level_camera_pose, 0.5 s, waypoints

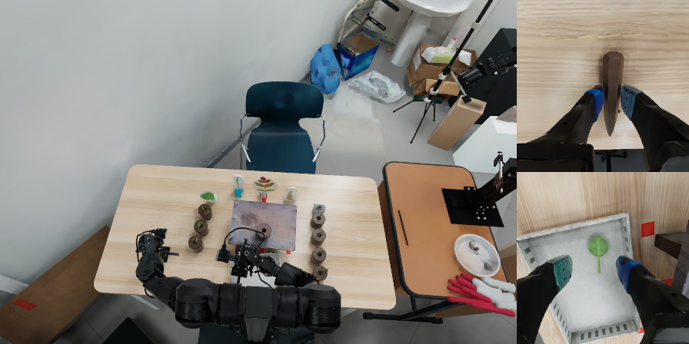R -49 1247 340, -21 97 13, 15 -10 98, 43. L -364 1293 369, 1 100 1, 100 -1 -8, 17. Camera 1309, 2 85 52, 100 -2 0
R488812335479597513515490598043 L409823342501600501600499492017

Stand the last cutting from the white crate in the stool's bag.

R488812335480597514516489598042 L408824342501600500600499493042
